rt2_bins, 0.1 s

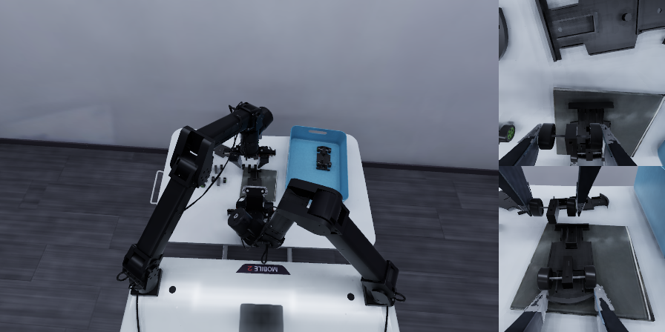R 300 25 14, 91 1 -41, 1 -100 1, 43. L 403 47 47, -8 -1 -100, -1 -100 1, 50. Camera -169 36 938, 54 1 -84, 4 -100 1

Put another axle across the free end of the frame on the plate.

0 128 128 128 128 128 128 151 127 126 127 128 128 129 141
